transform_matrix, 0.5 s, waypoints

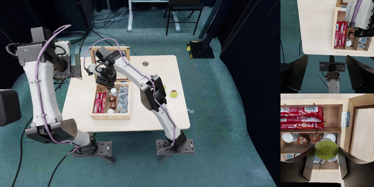R 348 142 130, 2 47 -88, 100 -5 0, 53. L 269 279 316, 47 2 -88, 3 -100 0, 87. Camera -143 -31 866, 50 -1 -87, -3 -100 0
right matrix: 0.049 0.998 0.025 0.348 0.881 -0.055 0.471 0.142 0.471 -0.001 -0.882 0.130; gripper: 0.053
left matrix: 0.883 0.035 0.467 0.269 0.029 -0.999 0.020 0.279 0.468 -0.004 -0.884 0.316; gripper: 0.087

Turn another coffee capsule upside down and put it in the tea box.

right matrix: 0.041 0.999 0.003 0.338 0.909 -0.039 0.415 0.137 0.414 -0.014 -0.910 0.127; gripper: 0.046
left matrix: 0.883 0.034 0.468 0.269 0.028 -0.999 0.020 0.279 0.468 -0.004 -0.884 0.317
